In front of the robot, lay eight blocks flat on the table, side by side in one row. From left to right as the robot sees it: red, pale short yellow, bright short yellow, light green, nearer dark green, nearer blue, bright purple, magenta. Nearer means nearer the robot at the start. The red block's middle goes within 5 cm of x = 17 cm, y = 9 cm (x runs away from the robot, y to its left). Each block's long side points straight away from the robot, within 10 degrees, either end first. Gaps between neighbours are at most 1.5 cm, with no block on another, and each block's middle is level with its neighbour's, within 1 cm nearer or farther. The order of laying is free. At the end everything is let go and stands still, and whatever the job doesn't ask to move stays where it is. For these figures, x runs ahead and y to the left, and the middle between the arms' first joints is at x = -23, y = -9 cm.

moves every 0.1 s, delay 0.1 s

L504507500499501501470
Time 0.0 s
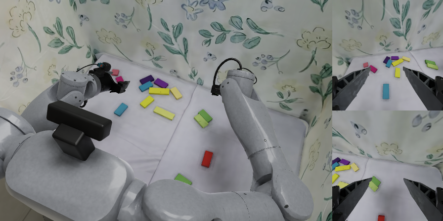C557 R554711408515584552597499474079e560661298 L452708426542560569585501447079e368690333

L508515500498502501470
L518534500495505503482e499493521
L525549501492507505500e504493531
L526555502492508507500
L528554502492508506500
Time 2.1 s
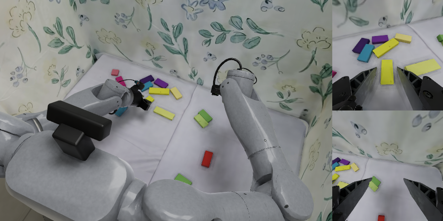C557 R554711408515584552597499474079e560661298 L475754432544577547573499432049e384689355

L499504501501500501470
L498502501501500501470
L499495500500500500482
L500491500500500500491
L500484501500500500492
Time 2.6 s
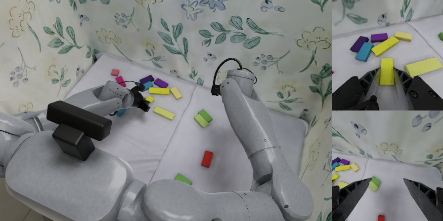C557 R554711408515584552597499474079e560661298 L474754431544577547573500432028e384688357

L500481500500500500492
L500487502
L500495501
hold
hold
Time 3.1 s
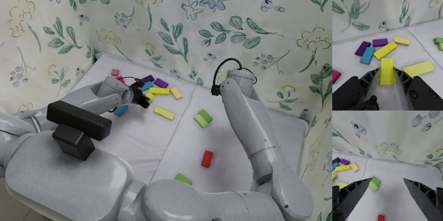C557 R554711408515584552597499474079e560661298 L475749432544577547573500432028e383688355

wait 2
L498499491500497500490
L496499482500494500490
L492500457499488499490
L487500440499482499490
L490504436498483498490
L492505445498486498490e497511457
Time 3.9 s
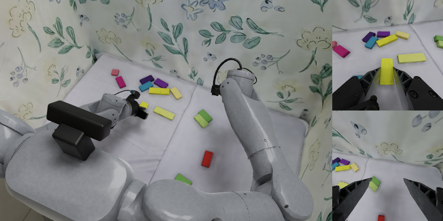C557 R554711408515584552597499474079e560661298 L469748415532576556586502449028e381694342

L494506464499490499490e497505474
L499507475499495499490
L500511489
L501516495
L500514499
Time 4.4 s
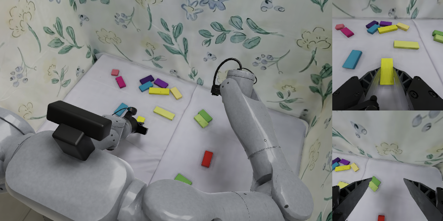C557 R554711408515584552597499474079e560661298 L467752402526576559592500461028e380697330

L500509499
L501504500500500500514
L501502500500500500512
L501500500500500500508
hold
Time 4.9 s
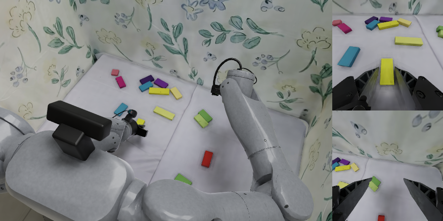C557 R554711408515584552597499474079e560661298 L467755402525577559592500461039e380697330

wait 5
L500492500
L500483500
L507477506500503499540
L512478512500506499540
L524480530501512500526
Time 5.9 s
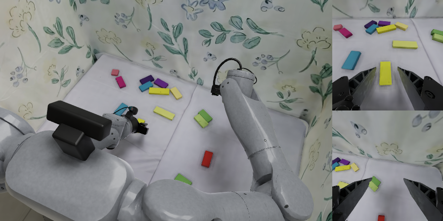C557 R554711408515584552597499474079e560661298 L468749403527577558591500458062e381697333

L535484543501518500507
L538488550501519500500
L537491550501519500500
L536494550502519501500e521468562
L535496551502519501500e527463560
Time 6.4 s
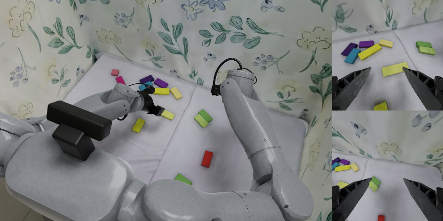C557 R554711408515584552597499474079e560661298 L488744422546577545572498430078e390690355

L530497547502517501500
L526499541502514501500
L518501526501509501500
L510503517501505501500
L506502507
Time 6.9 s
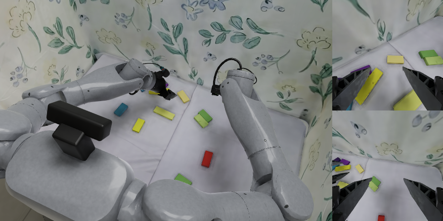C557 R554711408515584552597499474079e560661298 L501744440555577533552500414078e403677375

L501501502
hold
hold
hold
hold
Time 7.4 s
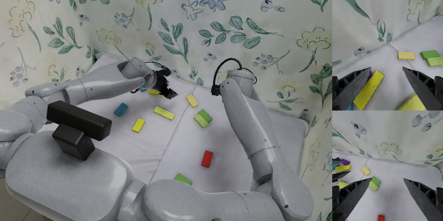C557 R554711408515584552597499474079e560661298 L501745441555577533551500414078e405676375

L505500496
L510500493
L524500484499502500500
L535500477499503500500
L535499477500503500500
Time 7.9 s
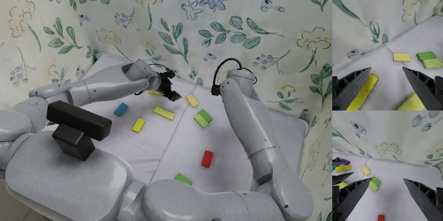C557 R554711408515584552597499474079e560661298 L508745437556577532549500413078e408677375

L529499481500503500500
L518500488
L512500493
L505501497
hold
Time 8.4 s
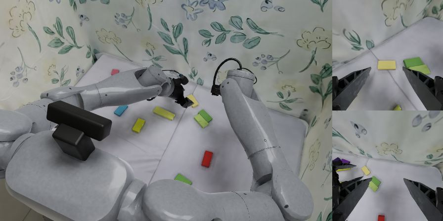C557 R554711408515584552597499474079e560661298 L519745430557577530546500411078e416678373

hold
hold
L503504503
L508508506
L512512507
L513516507500501500500
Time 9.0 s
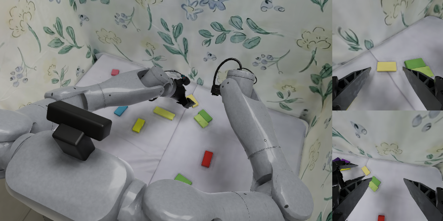C557 R554711408515584552597499474079e560661298 L521747431557577530546500411078e420677373

L509517504
L504516503
L502512501
L500508500
L501503500500500499471
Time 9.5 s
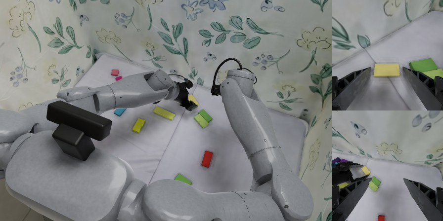C557 R554711408515584552597499474079e560661298 L524755433557577529546500411078e428675372

L501501500500500499471
L500496499500500500483
L500491499500500500491
L501484500500500499491
L501481501500500499491
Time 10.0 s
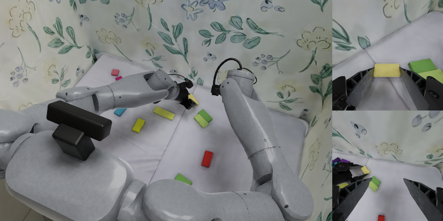C557 R554711408515584552597499474079e560661298 L524753433557577529546500411058e427676372

L501487501
L501494501
hold
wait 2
L491497497499503500490
L483496494500506500490
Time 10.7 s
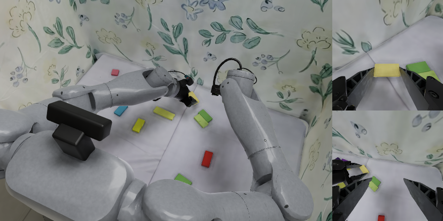C557 R554711408515584552597499474079e560661298 L524749432558576529545500411058e422675373

L461496486500514500490
L445497477500521501490
L434498480501522501490
L435498478501522501490
L435500478501522501490
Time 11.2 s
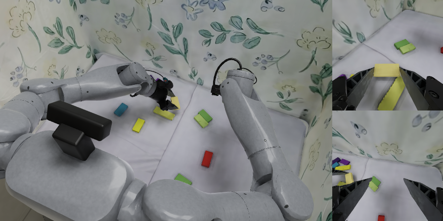C557 R554711408515584552597499474079e560661298 L502746422564576509515499401058e398672377

L436500478501522501490
L435503478500522501490
L436503478500522501490
L444507482501518501490
L453508484500515501490
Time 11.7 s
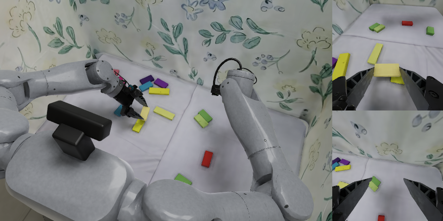C557 R554711408515584552597499474079e560661298 L470746410563576483474500403058e377663376

L468509488500511501490
L479511494500506501490
L490514496500503500490
L495518498
L499515498
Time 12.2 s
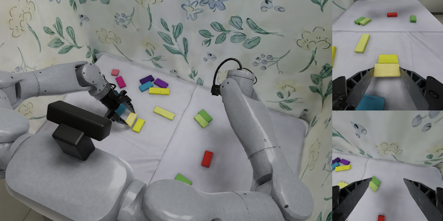C557 R554711408515584552597499474079e560661298 L459751406560576475461501408058e373662375

L500510498
L500505500500500501514
L500503499499500501511
L500501499500500500507
hold
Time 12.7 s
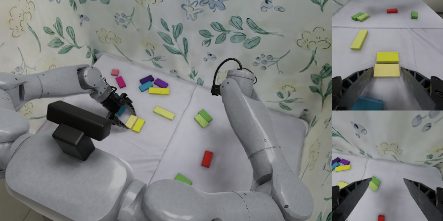C557 R554711408515584552597499474079e560661298 L459755405559577475461500408068e375663375

hold
hold
hold
L499492500
L499484500
L504477507500496500500
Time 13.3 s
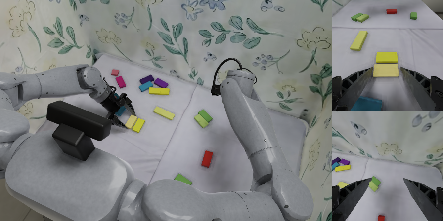C557 R554711408515584552597499474079e560661298 L458753405559577475461500408068e374663374

L508475512500492500500
L516479525501482501500
L522484535502474502500
L525487537501472502500
L526490535500472502500
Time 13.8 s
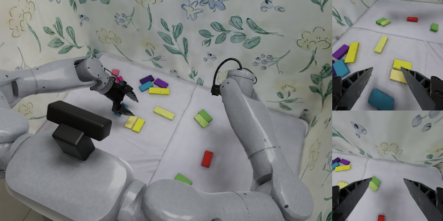C557 R554711408515584552597499474079e560661298 L464744417561579494491500400068e372661375

L526493535500472502500
L527494534499472502500
L527497534499472502500
L527498535499472502500
L527501534498472502500
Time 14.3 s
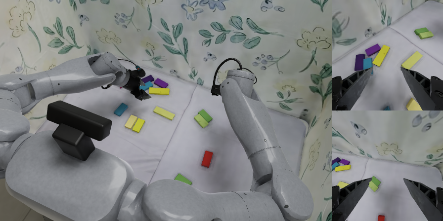C557 R554711408515584552597499474079e560661298 L476742437551582525544501410068e383668376

L528501534498471501500
L525503529498475500500
L522504523497479500500
L514505516497486500500
L512503509499492499500
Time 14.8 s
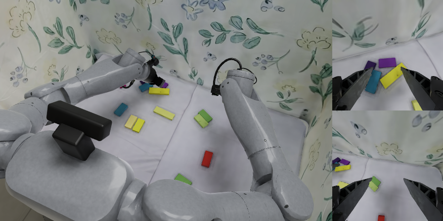C557 R554711408515584552597499474079e560661298 L486744452533585542578501438068e405676375

L504503506500496500500
L503500501e502495504
L501498501e498495504
L498499502
hold
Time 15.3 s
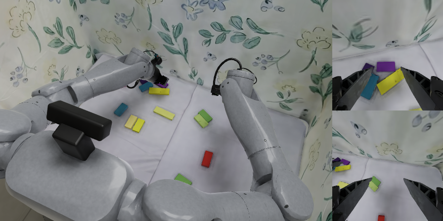C557 R554711408515584552597499474079e560661298 L488745454531585543581500442068e411675376

hold
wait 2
L503504506500499500505
L507508511500499500505
L509513513
L510516514
